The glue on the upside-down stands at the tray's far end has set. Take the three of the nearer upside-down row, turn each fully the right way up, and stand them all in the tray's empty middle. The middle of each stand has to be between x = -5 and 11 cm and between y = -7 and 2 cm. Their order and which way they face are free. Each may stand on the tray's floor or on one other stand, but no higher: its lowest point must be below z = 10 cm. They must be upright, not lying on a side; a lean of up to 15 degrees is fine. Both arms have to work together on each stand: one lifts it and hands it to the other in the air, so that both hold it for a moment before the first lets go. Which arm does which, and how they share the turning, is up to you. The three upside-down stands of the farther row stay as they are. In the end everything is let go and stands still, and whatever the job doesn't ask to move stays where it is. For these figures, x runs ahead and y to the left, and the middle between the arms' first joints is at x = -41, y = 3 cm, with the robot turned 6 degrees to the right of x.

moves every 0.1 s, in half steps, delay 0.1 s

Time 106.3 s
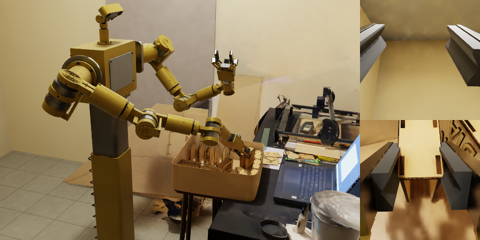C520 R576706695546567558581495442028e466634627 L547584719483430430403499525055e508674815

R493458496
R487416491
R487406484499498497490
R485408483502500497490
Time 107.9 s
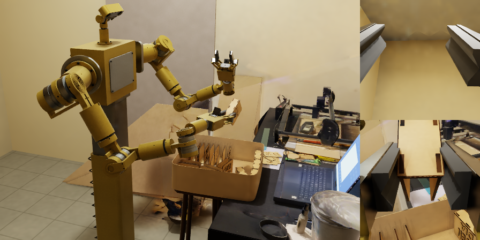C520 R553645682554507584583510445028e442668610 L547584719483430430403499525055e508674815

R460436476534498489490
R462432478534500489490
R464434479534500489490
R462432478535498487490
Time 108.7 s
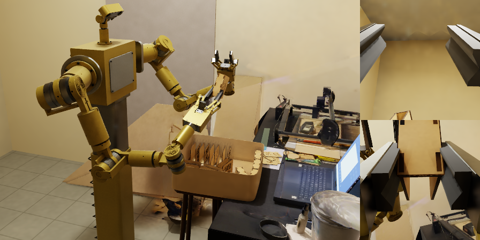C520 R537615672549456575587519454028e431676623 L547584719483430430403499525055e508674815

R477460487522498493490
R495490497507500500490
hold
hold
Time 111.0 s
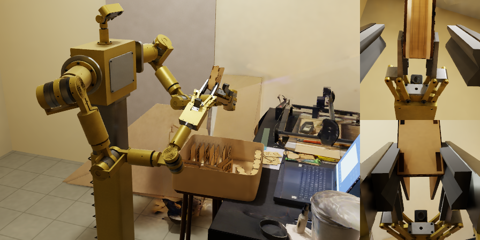C520 R533608670546445570588521458028e429676629 L538612681475446420412478542055e507669797

L490466472
L494480484498500499465
L498492496498500499465
L498498499500500500475
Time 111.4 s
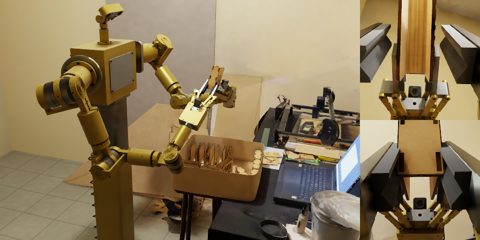C520 R533608670546445570588521458028e429676629 L537607677475445420412478543037e508667794

L500500500500500500492
L500502500500500500492
L500500500500500500492
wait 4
R500500500500500500528
R500500500500500500528
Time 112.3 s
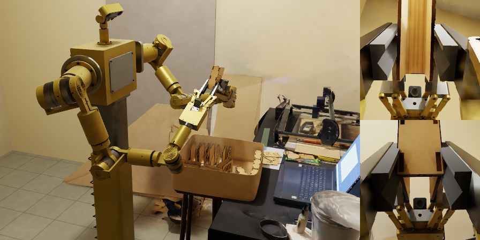C520 R533608670546445570588521458031e429676629 L537607677475445420412478543028e508667793

R499500502500500500522
R500500500500500500505
hold
hold
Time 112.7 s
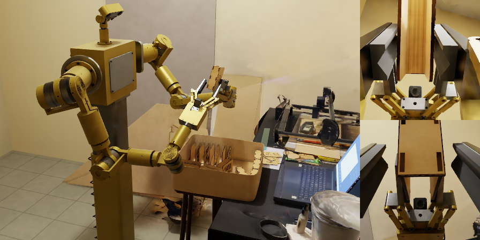C520 R533608670546445570588521458054e429676629 L537607677475445420412478543028e508667793

hold
R497484486496498502500
R494466470491498503500
R490450453486500503500
R487442446485498505500
R489438445482498505500
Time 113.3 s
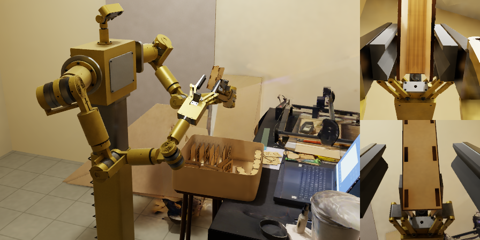C520 R531601664547451574588522459054e432675620 L537607677475445420412478543028e508667793

R490436443481498504500
R488436442482498502500
R489436440483498503500
R494462465489500502500
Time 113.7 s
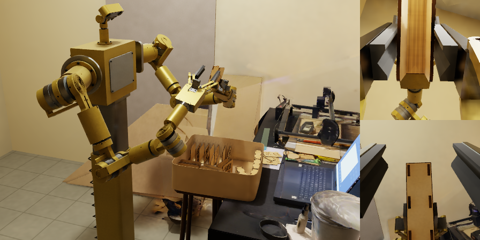C520 R529588652547462580588522459054e440669603 L537607677475445420412478543028e508667793

R499486487494502498500
hold
hold
hold
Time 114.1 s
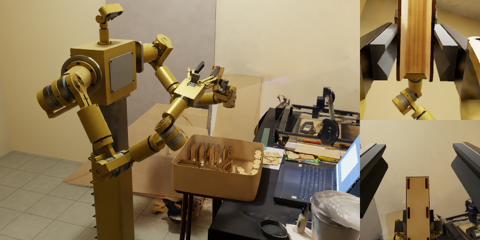C520 R529585649547465581588521457054e442665596 L537607677475445420412478543028e508667793

hold
L491500496501504498490e506496499
L463502483507510493490e512488496
L428506467517520485490e520478492
L395516460526528479490e530466486
L374532455532532473490e537456484
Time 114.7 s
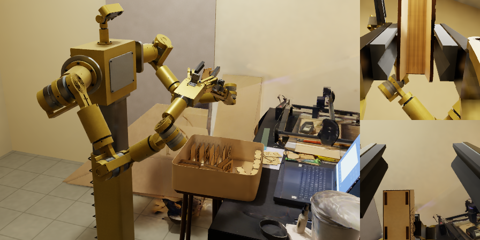C520 R529585649547465581588521457054e442665596 L528608673466452419415479549028e510664792

L363558458541532467490e543446483
L369586466550532461490e545436479
L386614480557528456490e546426477
L418634494563520455490e543420478
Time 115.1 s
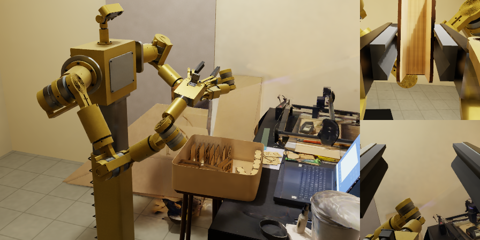C520 R529585649547465581588521457054e442665596 L497624664437494423425479563028e519652788

L457650510565512452490e538418479
L500656526567502449490e535416480
L540648538566492447490e528416483
L574632548558486447490e524420485
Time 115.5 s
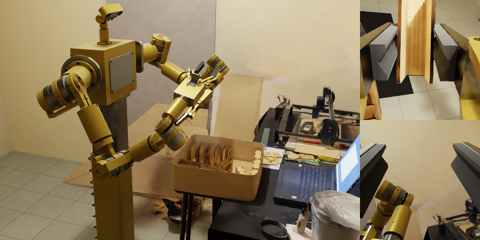C520 R529585649547465581588521457054e442665596 L491657668440551438421474555028e527636784

L599608553550480449490e518426488
L614584556543476452490e514432490
L615558554537478458490e509438489
L603536546529480464490e504450491
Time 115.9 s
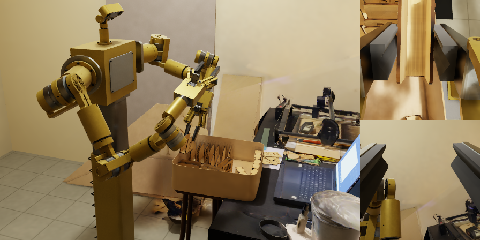C520 R529585649547465581588521457054e442665596 L508677678468584455408485537028e530623782

L580518536519484472490e503464495
L546508521510490485490e503480499
L521502509503496495490e502492501
L506500502
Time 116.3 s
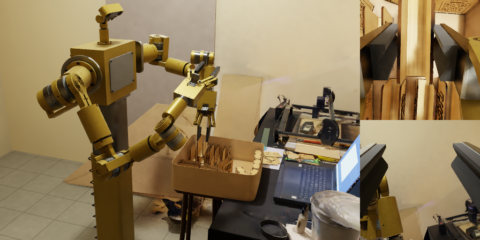C520 R529585649547465581588521457054e442665596 L524683685491594467403499524028e531615780

hold
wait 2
L504508505493500500507
L505516511486500503500
L506526513491500503500
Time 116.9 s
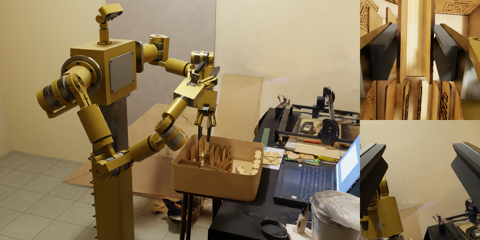C520 R529585649547465581588521457054e442665596 L525683685491593463403500524028e532617783

L504530508
L501530503
L499528502
L499528502
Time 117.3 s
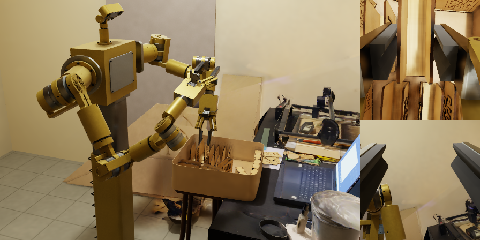C520 R529585649547465581588521457054e442665596 L526688686490591461403500524028e533623787

L499528502
L499528502
L502528501
L500528500
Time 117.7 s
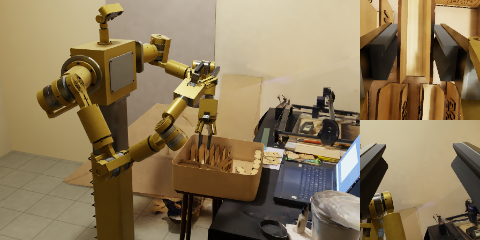C520 R529585649547465581588521457054e442665596 L526694686490591461403500524028e533626788

L499528502
L499528502
L501528503
L499526502
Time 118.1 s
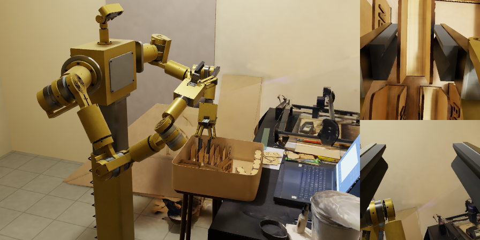C520 R529585649547465581588521457054e442665596 L525698686490591461403500524028e532629789

L499524502
L499520502
L502516501
L502512501
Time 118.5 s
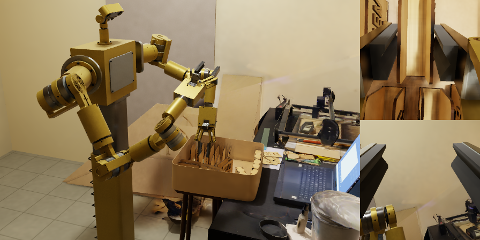C520 R529585649547465581588521457054e442665596 L525703686490591461403500524028e532631789

L500512500
L500508500500500500514
L499504502500500500511
L499502502500500500508
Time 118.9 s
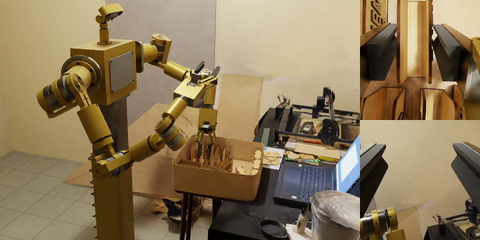C520 R529585649547465581588521457054e442665596 L526705686490591461403500524031e531632790

hold
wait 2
L500462500
L500424500
L503400495498500499508
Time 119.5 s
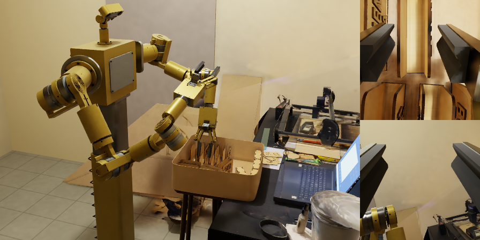C520 R529585649547465581588521457054e442665596 L526704687490592462403499524039e532631790

L503394495498500499508
L503434495498500499506
L502478494
hold
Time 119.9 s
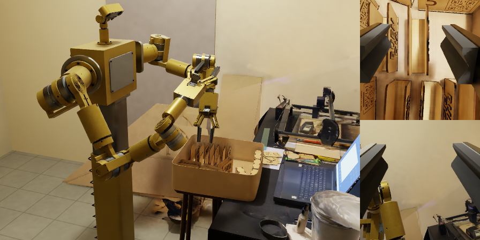C520 R529585649547465581588521457054e442665596 L526685687490591460403500524046e534621787

hold
L507500486496496502500e498504499
L527502448488488504500e493512493
L555508409477478506500e484524485
L581516391471470507500e477536480
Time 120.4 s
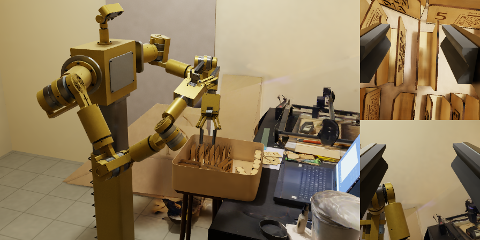C520 R529585649547465581588521457054e442665596 L529685682491589456402500520046e533622787

L605528394471466505500e472542477
L616536411473466501500e469542477
L608544437478470500500e470538480
L587542462484476499500e475530484
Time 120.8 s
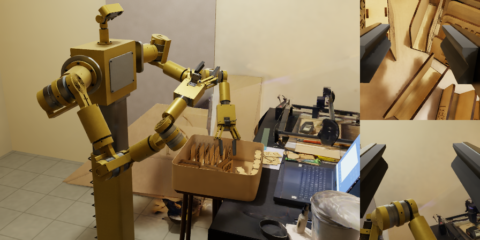C520 R529585649547465581588521457054e442665596 L551689659502577436400499496046e528630783

L551530481491484499500e484520492
L515516495498494499500e493508496
L500504500
hold
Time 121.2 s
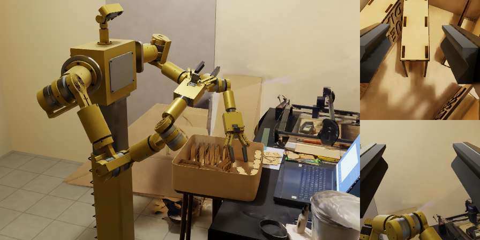C520 R529585649547465581588521457054e442665596 L563694654511572431401500484046e525634781

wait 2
L500510500
L502520501501498498500
L499526502
L499526502499498497500
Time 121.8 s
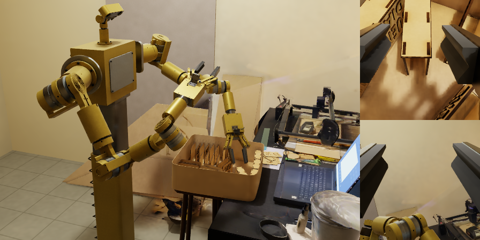C520 R529585649547465581588521457054e442665596 L564697654512572432401501483046e524635781

L500524500
L497524501
L501518496
L499516490
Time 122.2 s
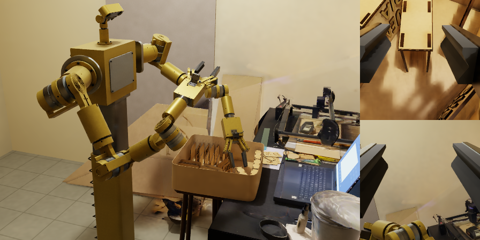C520 R529585649547465581588521457054e442665596 L564701654514572432402502482046e523638781

L499512487
L499512487
L500510488
L500510488
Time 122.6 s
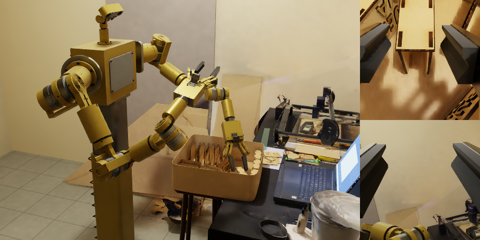C520 R529585649547465581588521457054e442665596 L564705652513572432402502482046e521637778

L500510488
L500510488
L499512487
L500512486
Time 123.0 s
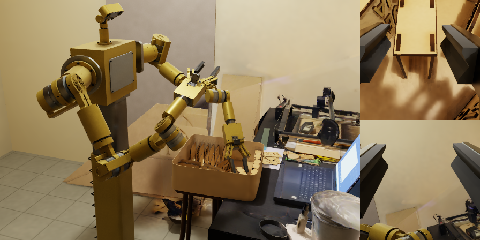C520 R529585649547465581588521457054e442665596 L565707650514572432402502482046e519636774

L498506492501498498474
L496498495500498500474e503492499
L498500499500502500482e506492502
L507502504501500498492
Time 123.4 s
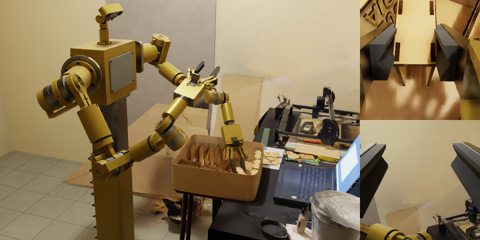C520 R529585649547465581588521457054e442665596 L564707648514571431402501482028e517635772

L502500501501500498492
L501502503500500500492
L496458507
L493418514
